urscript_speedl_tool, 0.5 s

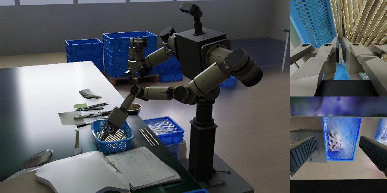R -87 730 2219, 2 100 -3, -36 4 93, 76. L -224 810 1565, -56 81 -18, 82 57 3, 5. Camera 845, 0 34 94, 100 0 0

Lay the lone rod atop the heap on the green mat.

speedl(in_tool([0.000, 0.000, 0.000, 0.00, 0.00, 0.00]), a=5) # right
rq_move(0) # right
speedl(in_tool([0.000, -0.001, 0.005, 0.00, 0.00, 0.00]), a=5) # left
rq_move(199) # left
